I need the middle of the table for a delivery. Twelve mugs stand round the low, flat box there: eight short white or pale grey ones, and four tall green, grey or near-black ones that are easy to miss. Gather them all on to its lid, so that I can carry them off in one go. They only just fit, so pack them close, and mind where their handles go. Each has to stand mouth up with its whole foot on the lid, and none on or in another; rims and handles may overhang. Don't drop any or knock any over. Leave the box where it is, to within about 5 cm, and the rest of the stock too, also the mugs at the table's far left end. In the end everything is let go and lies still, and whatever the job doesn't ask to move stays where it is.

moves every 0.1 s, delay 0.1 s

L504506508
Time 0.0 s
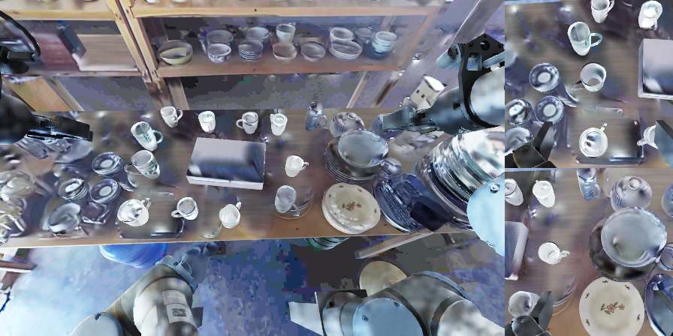C558 R587591331496587548600503503087 L408591323496587548600504502088

L507511517499499500500
L515523534497499499500
L519530544495498498500
L526540555494497497500
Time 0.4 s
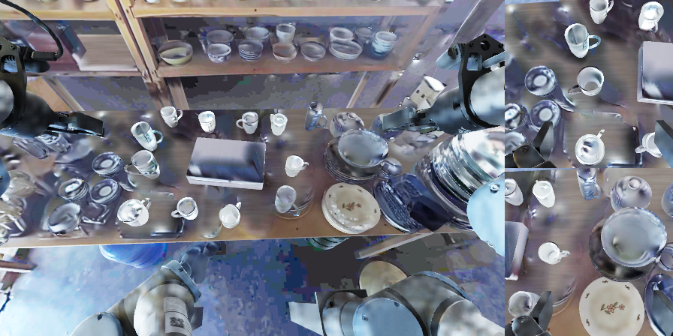C558 R587591331496587548600503503087 L411596330495588547600504503088

L526542558493496498500
L528543561492496498500
L527542561491496497500
L528542561490495497500
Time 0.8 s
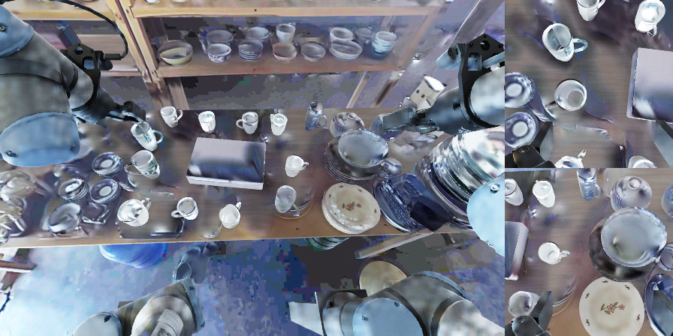C558 R587591331496587548600503503087 L421611351496592538600501507088

L527542561490495497500
L528542561490495498500
L527543561490495497500
L528544561489495498500
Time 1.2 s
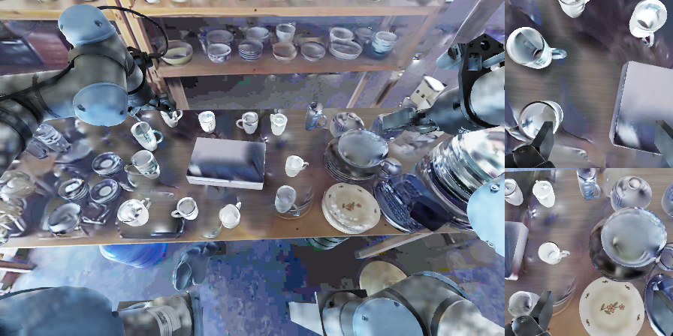C558 R587591331496587548600503503087 L431626373498596526599499513088

L527544560489495498500
L528544560490495498500
L527544560491494498500
L527545560491495499500
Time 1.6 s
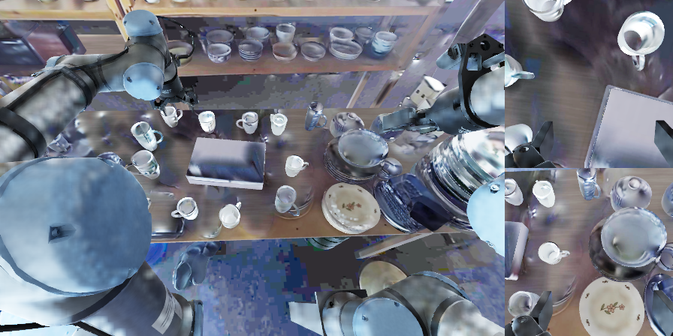C558 R587591331496587548600503503087 L441642395499599513598498520088

L527545560492496499500
L525542555493497499500
L523540550494497499500
L517531536496498500500
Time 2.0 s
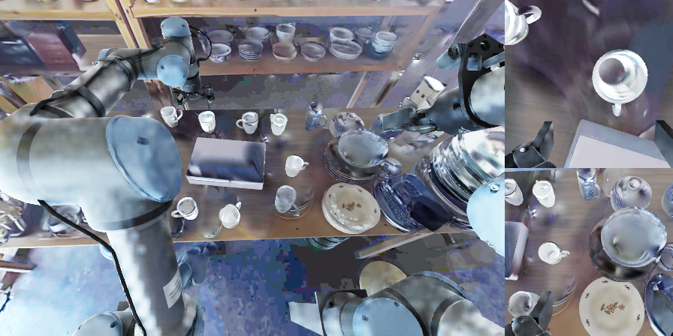C558 R587591331496587548600503503087 L451657415500600504597499525088

L512525525
L505513510
L503506505
hold
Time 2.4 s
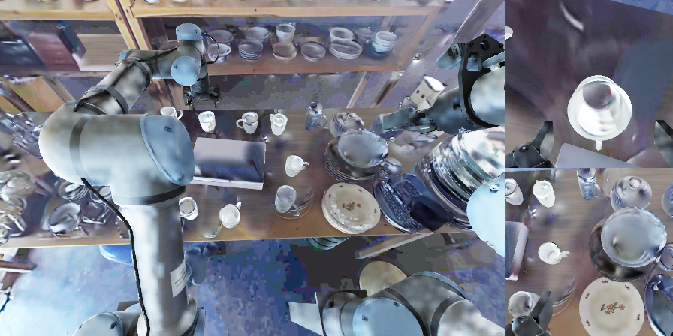C558 R587591331496587548600503503087 L455664424500600501596500526088

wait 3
L499508500
L498515500499499500500
L498525500
L498530500
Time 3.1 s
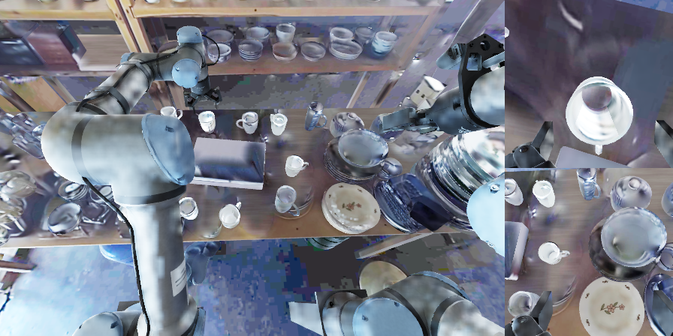C558 R587591331496587548600503503087 L455667424500600501596500527088

L499529499
L499525499
L499515500
L499510500
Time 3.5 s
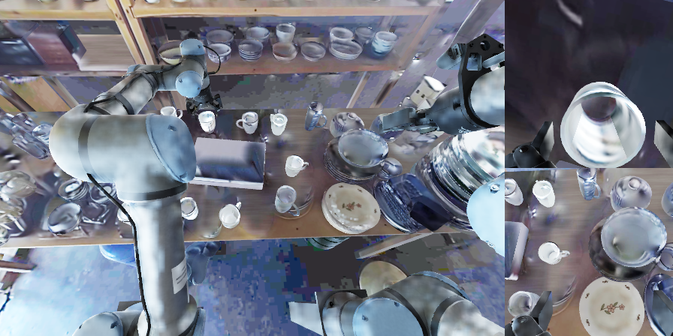C558 R587591331496587548600503503087 L455677424500600501596500527088

L499503500500500500460
L499501500500500500460
L499499500500500500460
L499499500500500500460
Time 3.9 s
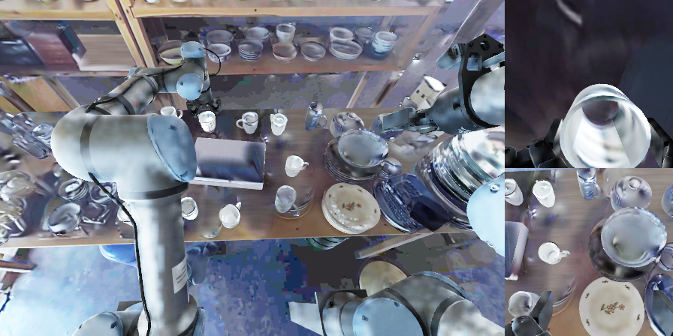C558 R587591331496587548600503503087 L455678424500600500596500527073

R495507509499499500500 L499492500500500500460
R491513517499499499500 L499485500500500500460
R481527534497496498500 L500472496
R475534544495495497500 L501462493501501500490
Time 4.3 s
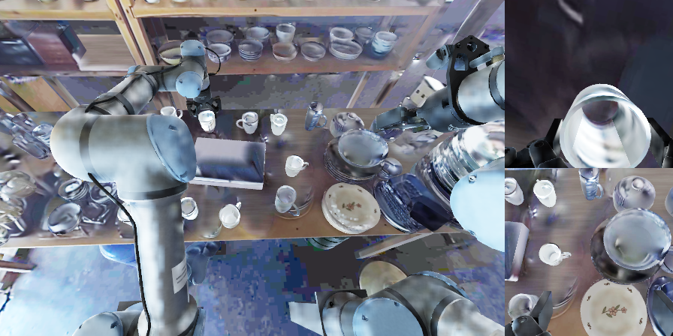C558 R585594335496588548600502504087 L454676423500600500596500527073

R469544556493492495500 L505456479501502500490
R467545558492491495500 L508456469501503500490
R466547561491489494500 L512462455500504500490
R466547560489488495500 L513468451500505500490
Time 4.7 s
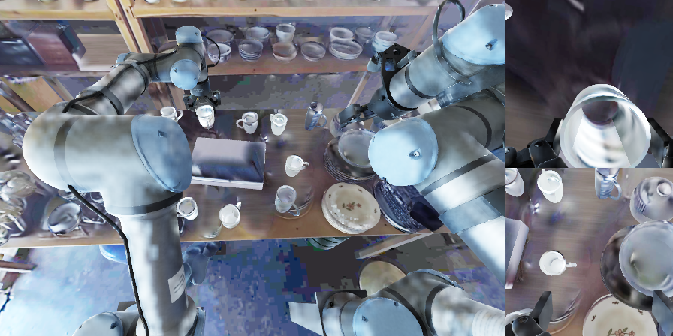C558 R574609354497592539599497514087 L456662415500600500597500525073

R466547560489487494500 L514476445500505500490
R466547560489487495500 L514479445501505500490
R466547561489486495500 L514484443501504500490
R466547560488486496500 L514487443501505500490
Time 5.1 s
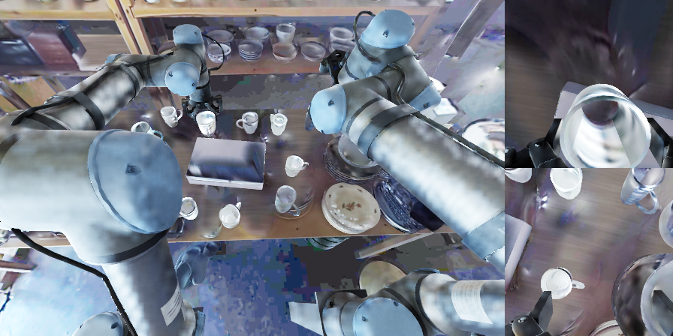C558 R562626376498597526595494530087 L461654396500600500598500519073

R467548559488486496500 L514491442501504500490
R467549559489487497500 L515492442501505500490
R467549559490488498500 L515496443500504500490
R466549559490489498500 L514497444500504500490
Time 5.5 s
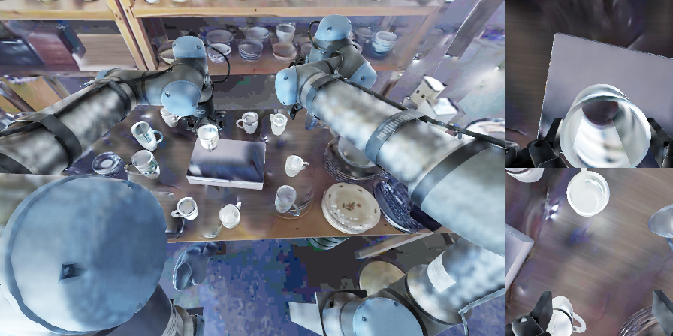C558 R550643397499599512588495546087 L466651375500600500599500514073

R469547555492491499500 L512500452
R471545551493492499500 L510501459501502500490
R479535537496495500500 L507503473
R485527526497496499500 L505504480
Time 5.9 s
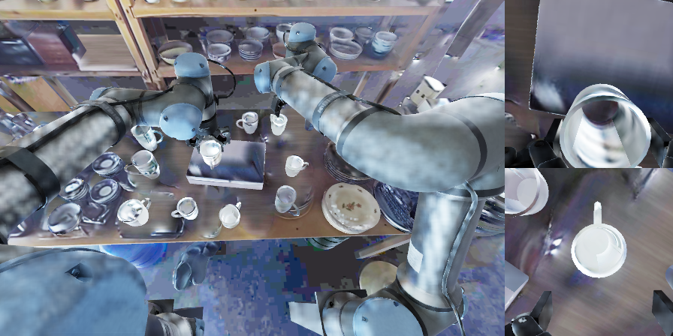C558 R540660417500600502583499556087 L470652358500600500599500511073

R493514510 L503503491
R497507505 L502501496
hold
hold
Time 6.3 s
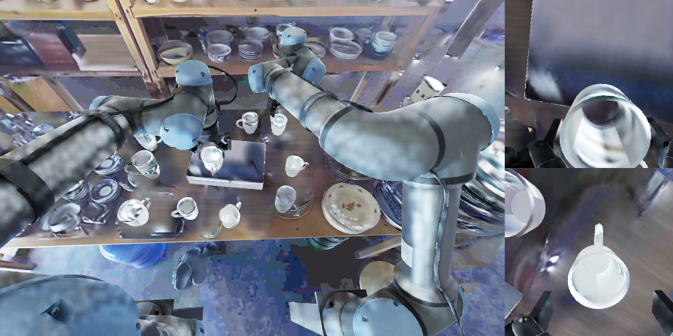C558 R537665421500600500581500558087 L471653354500600500599500510073

hold
R499507500 L500504500
R498514500 L500508501
R499524500 L500516500
R499530500 L500520500
R500529500 L500520499
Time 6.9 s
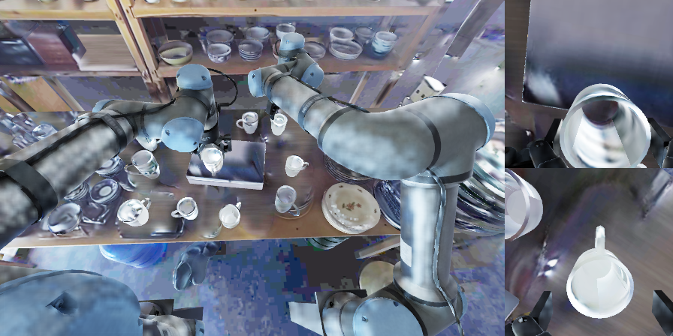C558 R537670422500600500581500558087 L471656355500600501599500510073

R500524500 L500516500
R500515499 L500511500
R500509499 L500507500
R500503499500500500460 L500503500500500500514
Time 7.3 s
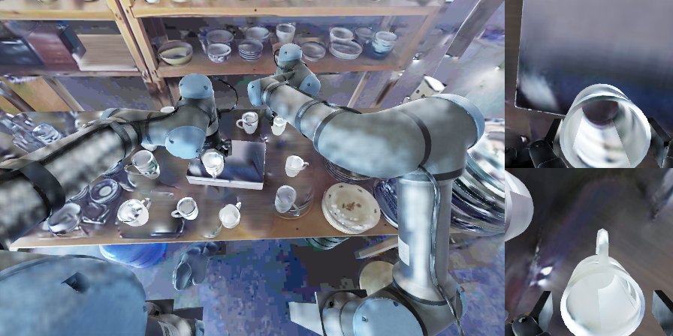C558 R537678422500600500581500558087 L471661355500600501599500510073

R500501500500500500460 L500502500500500500506
R500500500500500500460 L500501500500500500506
R500499500500500500460
R500492500500501500460 L500489500
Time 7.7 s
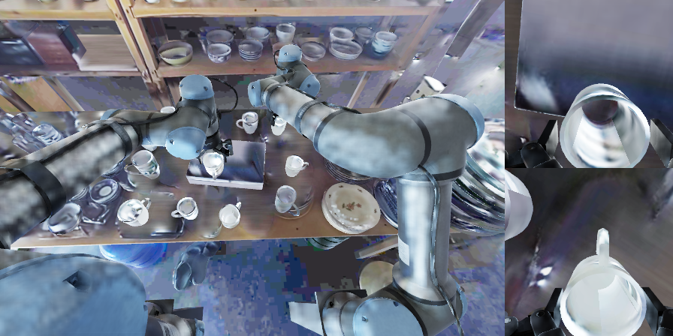C558 R537678421500600500581500558070 L471662355500600501599500510080

R500484500500501500460 L500478500
R494471496500504500490 L491464494500502500500
R488462492501506501490 L482459489500504500500
R475459481501511501490 L459469475500508500508
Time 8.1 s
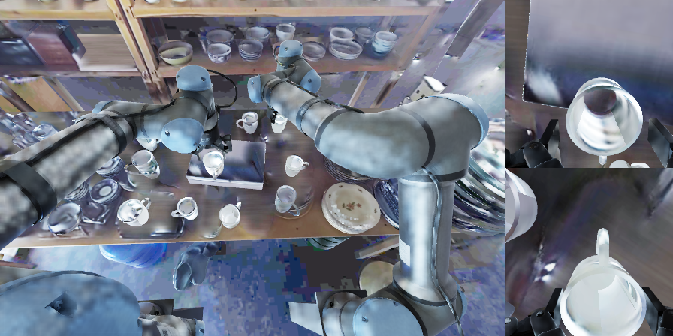C558 R536672421500600500583500556070 L469654353499600500600500509079

R466460474501514501490 L444483466500510500508
R458467466500518500490 L431500457500513500508
R456471464500520500490 L431506457500515500500
R454478462500521500490 L431513457500517500500
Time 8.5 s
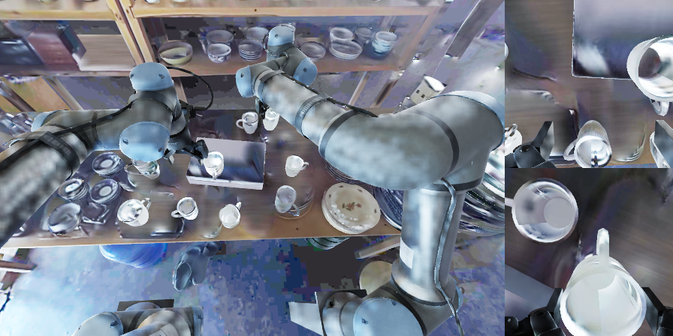C558 R524659411500600500592500540070 L449648341499600500600501496087

R452480461500521500490 L432516458500517500500
R452485462500519500490 L433520458500516500500
R452487461500518500490 L433522458500515500500
R459492466500514500490 L438523461500513500500
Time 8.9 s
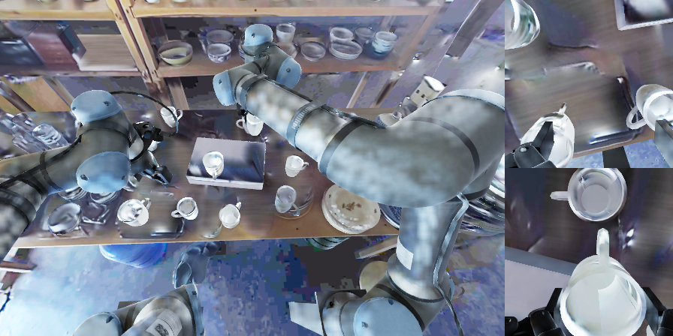C558 R507653398500600500599500516070 L424655326499600500597501475087

R464495470500511500490 L443523465501510500500
R476500480500506500490 L459520475501506500500
R482502485501504501490 L471517482500504500500
R492501494 L488509492
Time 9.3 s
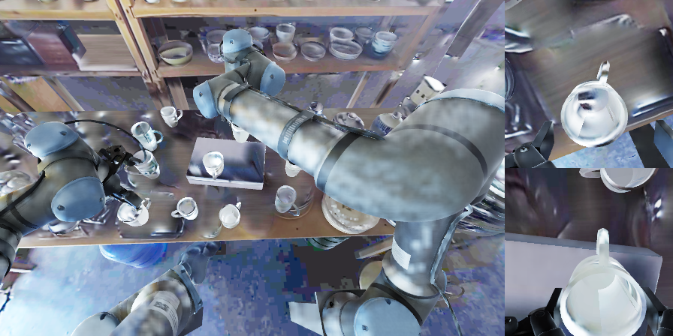C558 R495653388500600500600500503070 L406663315499600501593501464087

R496499497 L494505496
R499498500
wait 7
R501504501499499500490 L501507500
R501509501499498500490 L501515499
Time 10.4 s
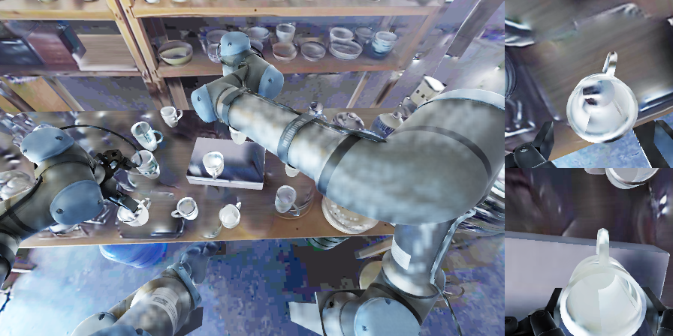C558 R493653387499600501600501502070 L404665313499600500593501462087

R501517501 L501525499
R502522501 L500530500
R502522500 L500529500
R502519500 L500524500
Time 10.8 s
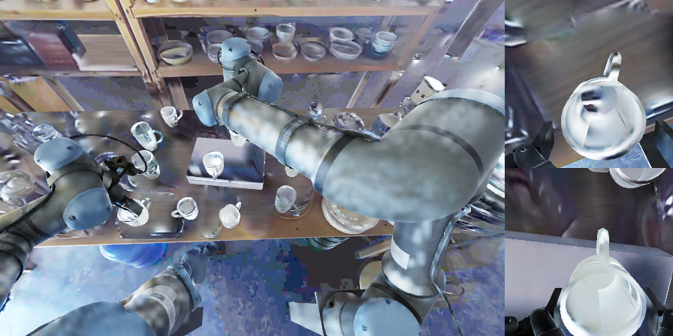C558 R493657387499600500600501504070 L404673313499600500593501462087

R502513500 L500514500
R502509500 L500508500
R502505500500500499514 L500502500500500500460
R502504500500500499506 L501500500500500500460
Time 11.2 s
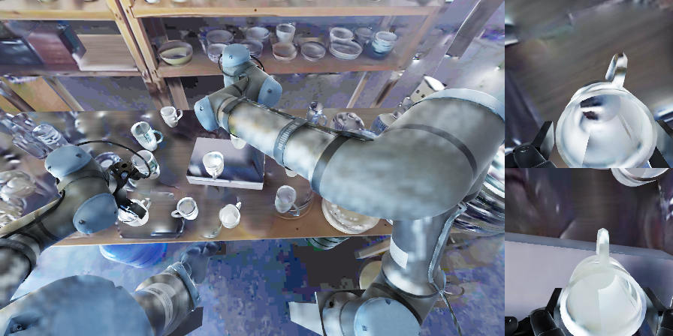C558 R493661387499600500600501504070 L404678313499600500593501462087

R501503500500500499506 L500499500500500500460
R500500500 L500500500500500500460
L500500500500500500460
L501499499500500500460
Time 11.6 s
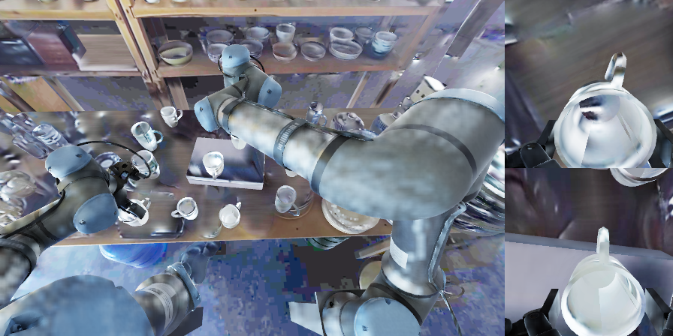C558 R493661387500600500600500504076 L404678313499600500593500462082

hold
hold
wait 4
R500488500 L501489501500498500490
R500477500 L503478503500497500490
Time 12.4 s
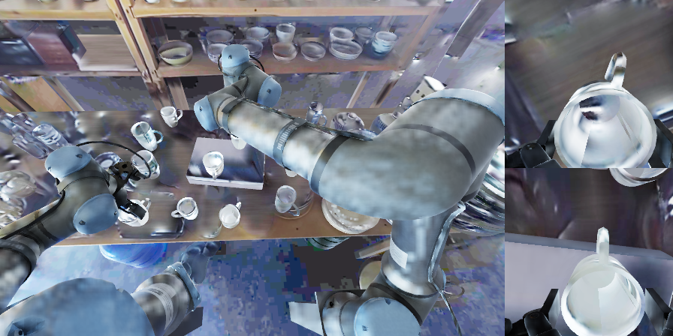C558 R493661387500600500600500504076 L404678313500600500593500463082

R503465510501486501511 L515463515500488500490
R506462521501473501511 L527457526500480500490
R511473536500453500510 L541454539500468500490
R513488543500444499500 L546456544500461500490
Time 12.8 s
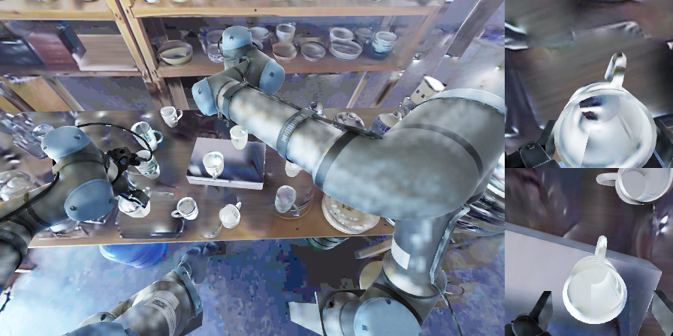C558 R495649392499600501597500525087 L410665319500600500598500480082

R514503545500436500500 L551460548500455500490
R513508543500436500500 L551462549501453500490
R512514541500436500500 L553465550501453500490
R512516540500436499500 L553466550500454500490
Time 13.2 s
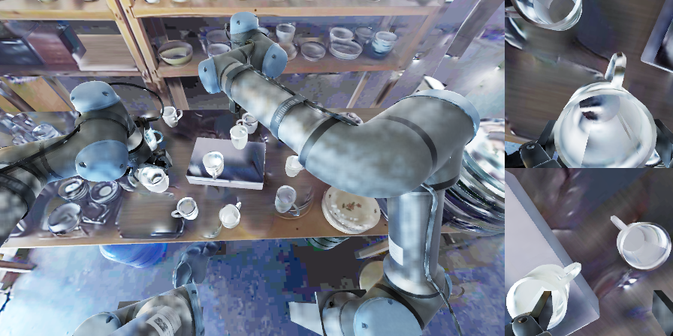C558 R499650408500600500551500586087 L428651335499600500594500534082

R513525539500437500500 L551471547500462500490
R512532537500439500500 L547475544500469500490
R508534526500455500500 L535485533500481500490
R504530516500469500500 L526493525500488499490
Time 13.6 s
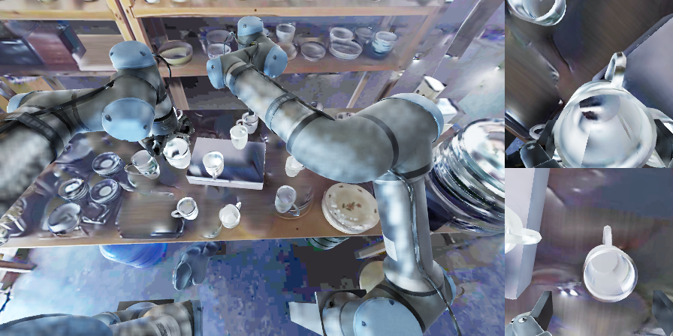C558 R503659421500600500477500597087 L446640352499600501569500572082

R502517505500487500500 L512500511500496500490
R502508502500494500500 L505500505
hold
hold
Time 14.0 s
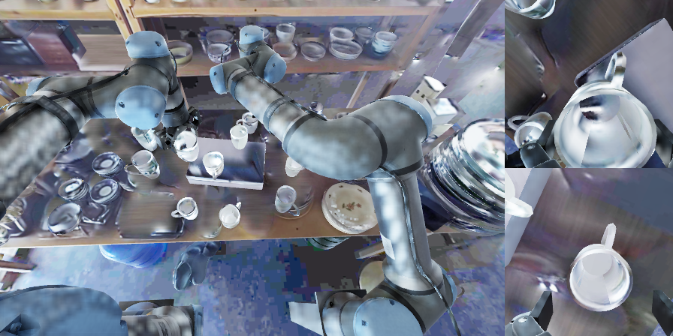C558 R504665424500600500458500591087 L451639356499600501564500577082

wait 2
R500504500 L500508501
R499509500 L500517501
R500518500 L500531501
R500524500 L500539500
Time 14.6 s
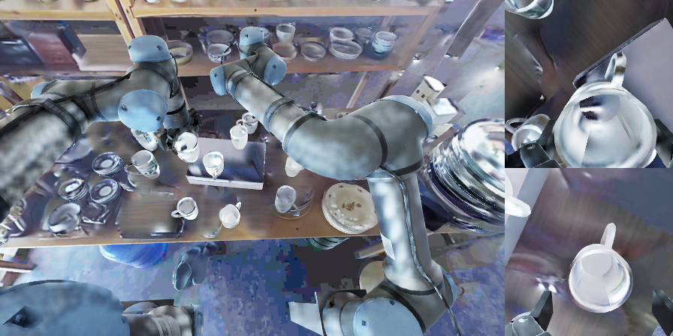C558 R504666424500600500458499591087 L451642357499600501564500577082

R500528499 L500542499
R500526500 L500540499
R500521500 L500532500
R500517500 L500526500
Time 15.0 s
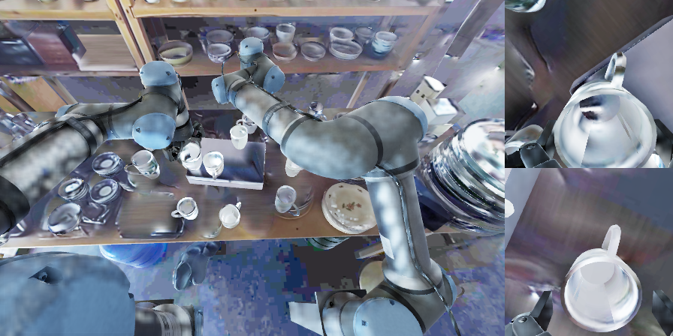C558 R504674424500600500458499591087 L451656357499600501564500577082

R500511499 L500515500
R500507499 L500509499
R500503500500500500460 L500503499499500499514
R500502500500500500460 L500502499499500499506
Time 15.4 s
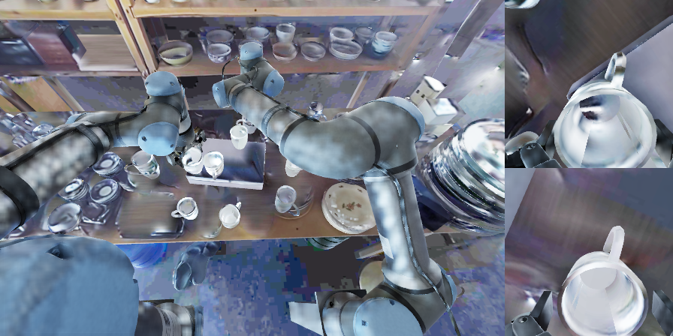C558 R504677424500600500458499591086 L451661357499600501564500577082

R500501500500500500460 L500501499499500499506
R500501499499500500460
R500488499499502500460 L500489500
R500476499499504500460 L500478500
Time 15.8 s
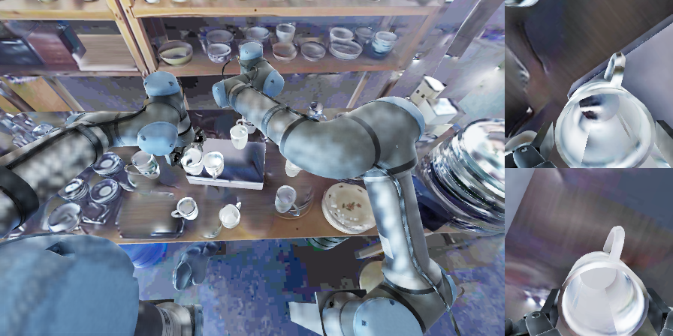C558 R504677424500600500459500591075 L451661357500600500564500577088

R501451496500515500490 L500463492500490500491
R502432493501524500490 L500457484500480500491
R504420481501537500490 L499472463500461500492
R506420471501543500490 L499491448501450500500
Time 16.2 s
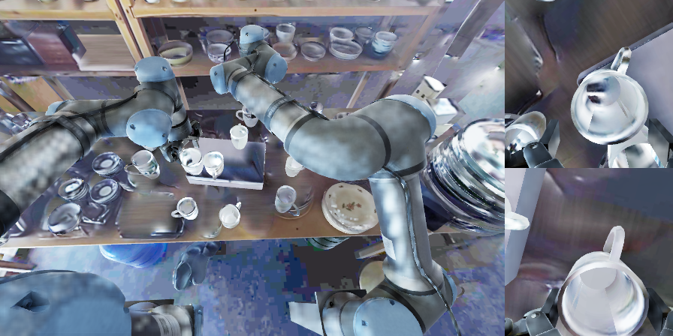C558 R505661421500600499479501598075 L451650353500600500550500586079

R510433450500549500490 L499514437500440500500
R514445437500549500490 L499521440501438500500
R515471428500543500490 L499530444500441500500
R515485430501536501490 L499533445500445500500
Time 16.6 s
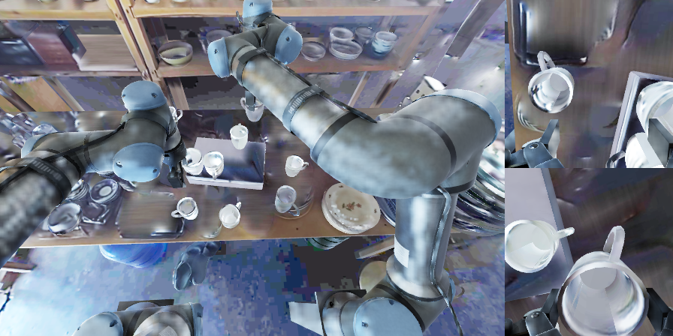C558 R509638403500600499537500593075 L450653332500600500480500598079

R511504446501522501490 L499530459500462500500
R508507463501514501490 L499525472500476500500
R502506485500505500490 L500513489500492500500
R501502494 L500505495500497500500
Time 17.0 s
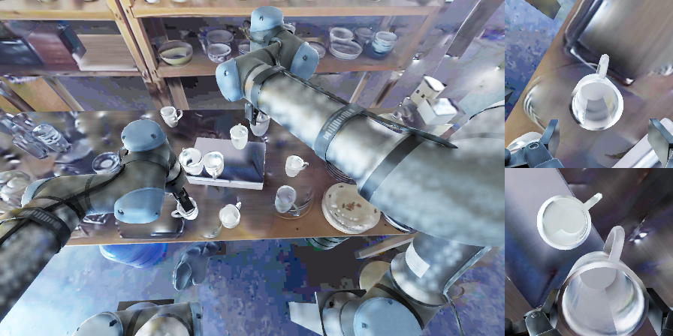C558 R513639385500600500561500579075 L450664318500600500440500580079

R499498500
hold
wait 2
R500511500 L500508499
R500522501 L500515499
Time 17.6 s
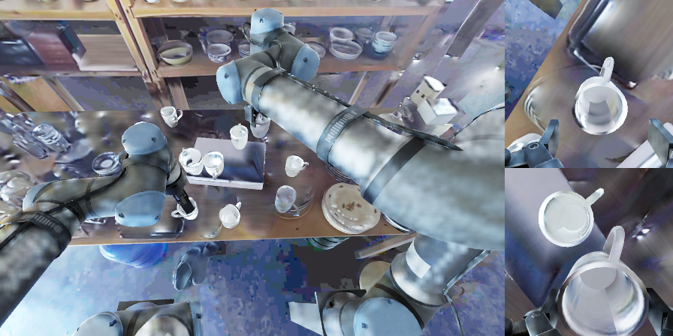C558 R513639385500600500562500578075 L450664318500600500439500579079

R500539501 L500526499
R500547501 L500531500
R500546500 L500530500
R501538500 L500525500
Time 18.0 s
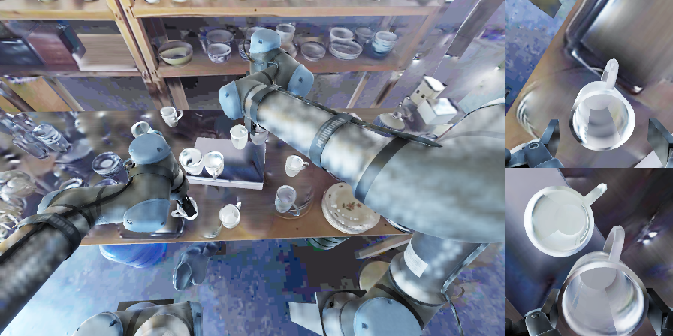C558 R512652385500600500562500578075 L450673317500600500439500579079

R501523500 L500515500
R501514500 L500510499
R500505500500500500514 L500503500500499500460
R500503500500500500506 L500501499500499500460
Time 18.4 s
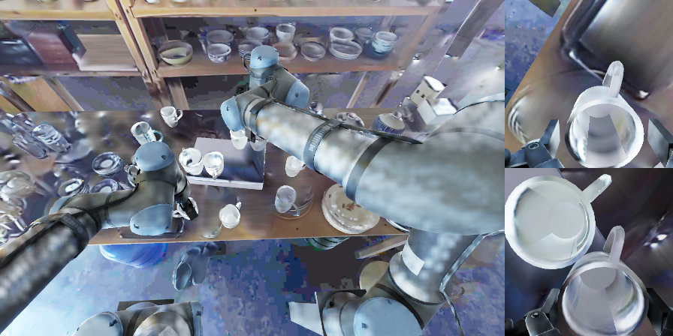C558 R512660385500600500562500578075 L450678317500600500439500579078

R501501500500500500506 L500499500500499500460
L500498500500500500460
R501494500 L500488500500500500460
R500486500 L500477501500500500460
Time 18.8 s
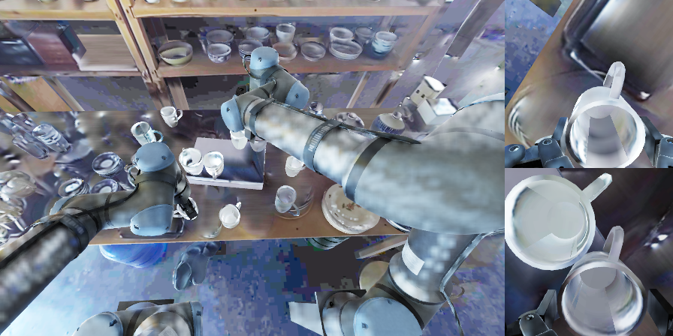C558 R513661385500600500562500578081 L450678317500600500438500579065

R501473500500498500500 L502455505
R502465499501497500500 L504442509500499500490
R511466494501492500500 L510429519
R520471489501489500500 L514429527500498500490
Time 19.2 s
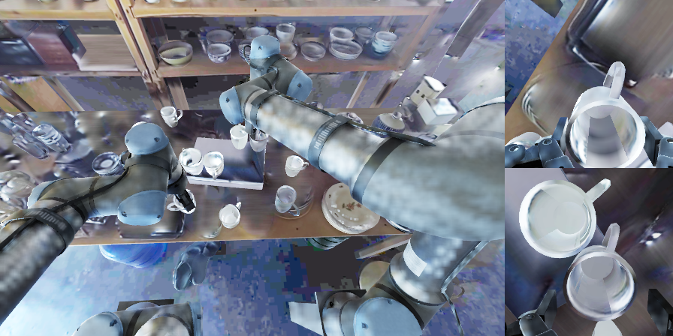C558 R513652384500600500560500580081 L451662319500600500438500578065

R534487481500482500500 L521434540500498500490
R542499476500478500500 L524442548500497500490
R548514473500473500500 L530455558500497500490
R548518473500471501500 L532463563
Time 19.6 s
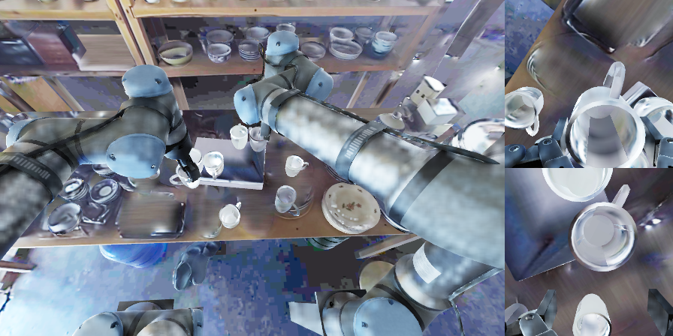C558 R525648377500600500540500592081 L458639334500600500436500576065

R546525474500472500500 L535479567500498500490
R544527475500473500500 L536487569500498500490
R536526480500479500500 L534505564
R531523483500484500500 L531514559499498500490
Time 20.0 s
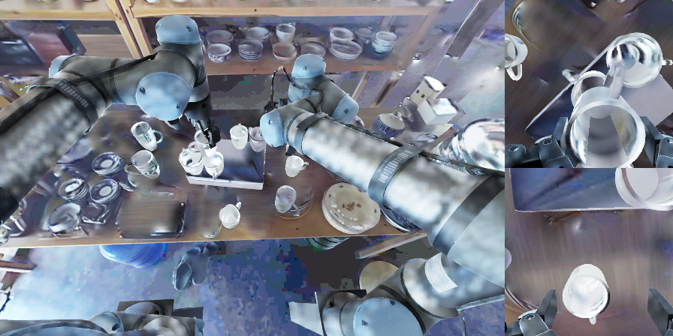C558 R541657368500600500507500600081 L471631358500600501433499575065

R519518489500492500500 L520523537
R514514493501495500500 L512523523
R506507498 L503516506
R503503499 L502508503
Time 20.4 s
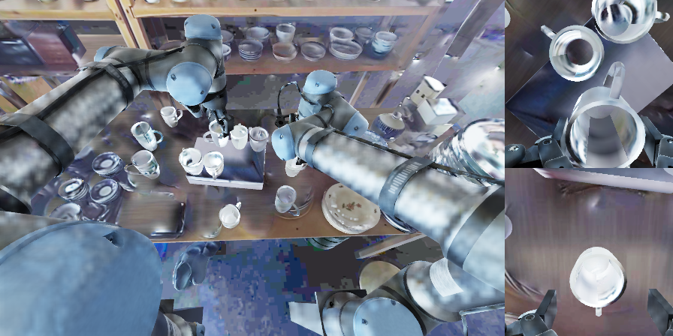C558 R548664364500600500495500600081 L477638371500600500432500574065

hold
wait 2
R500507500 L501512501
R500514500 L501524502
R500525500 L500541501
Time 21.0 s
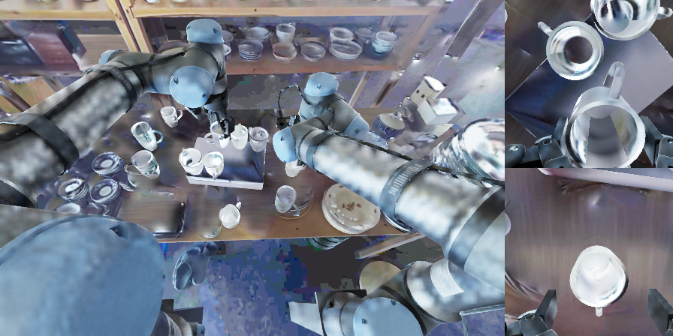C558 R548665364500600501495499600081 L478641371500600500432500574065

R500531500 L500549500
R500530500 L500547499
R500526500 L500540500
R500516500 L500524500
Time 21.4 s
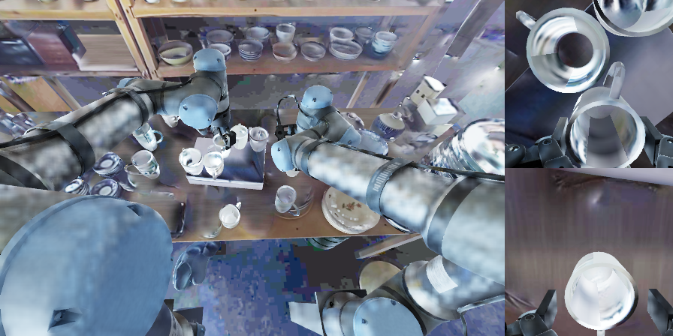C558 R548675364500600501495499600081 L478657371500600500432500574065

R500510500 L500515500
R500503500499500500460 L500504500500500500514
R500501499499500500460 L500502500500500500506
R500500499499500500460 L500500500500500500506
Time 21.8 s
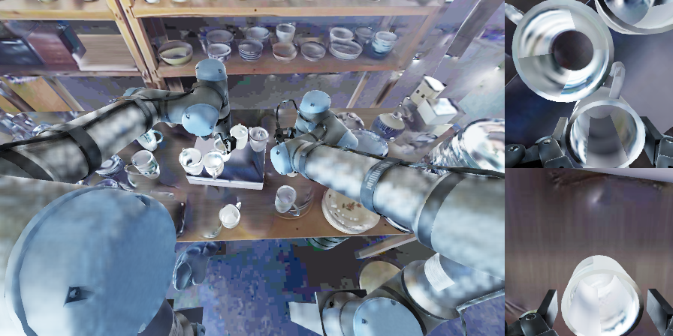C558 R548678364500600500495500600074 L478662371500600500432500574067

R500499500500500500460
R500494500500500500460 L500489500
R500489500500500500460 L500478500
R498480500 L492464507
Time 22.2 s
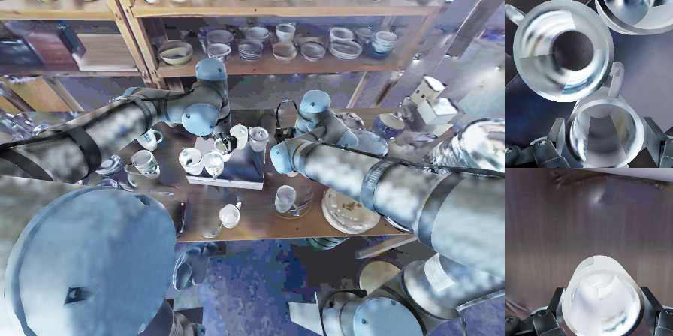C558 R548677364500600500495500600068 L478660371500600500432500574070

R496475500 L485460514501502500500
R488468497500502500490 L465469531501503500511
R482466494 L452481542500505500511
R472466490500504500490 L439496551500506500511
